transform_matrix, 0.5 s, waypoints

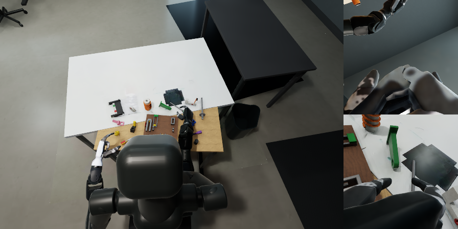R 577 -126 64, 58 65 -49, 80 -55 23, 30, tips -22 104 165, -24 155 181, -27 98 112, -46 102 113, -63 103 107. L 317 258 175, 35 -91 22, 85 41 33, 73, tips 47 93 160, 49 186 161, 42 111 102, 62 113 95, 77 117 89. Camera -27 -37 1125, 47 -3 -88, -4 -100 2
right matrix: 0.123 0.804 0.582 0.577 0.530 -0.549 0.646 -0.126 0.839 0.229 -0.494 0.064; gripper: 0.030; thumb: -0.022 0.104 0.165; index: -0.024 0.155 0.181; middle: -0.027 0.098 0.112; ring: -0.046 0.102 0.113; little: -0.063 0.103 0.107
left matrix: 0.388 0.853 0.350 0.317 -0.074 0.407 -0.910 0.258 -0.919 0.327 0.222 0.175; gripper: 0.073; thumb: 0.047 0.093 0.160; index: 0.049 0.186 0.161; middle: 0.042 0.111 0.102; ring: 0.062 0.113 0.095; little: 0.077 0.117 0.089

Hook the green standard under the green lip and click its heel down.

right matrix: 0.146 0.833 0.534 0.598 0.602 -0.503 0.620 -0.094 0.785 0.230 -0.575 0.068; gripper: 0.026
